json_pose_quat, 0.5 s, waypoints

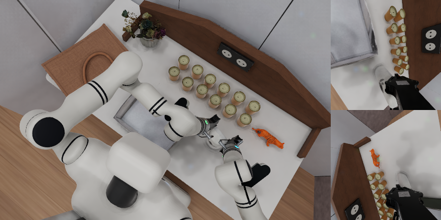R 333 -174 163, 41 8 -91, -90 22 -39, 0. L 354 -88 163, 44 -26 -86, 85 -20 49, 0. Camera 76 -66 1118, 22 17 -96, 59 -81 -1
{"right": {"position": [0.333, -0.174, 0.163], "rotation": [0.191, -0.618, 0.756, -0.101], "gripper": 0.000}, "left": {"position": [0.354, -0.088, 0.163], "rotation": [0.245, 0.767, 0.585, 0.097], "gripper": 0.000}}

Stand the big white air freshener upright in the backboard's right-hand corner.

{"right": {"position": [0.351, -0.163, 0.167], "rotation": [0.198, -0.624, 0.752, -0.079]}, "left": {"position": [0.363, -0.107, 0.167], "rotation": [0.246, 0.771, 0.584, 0.070]}}
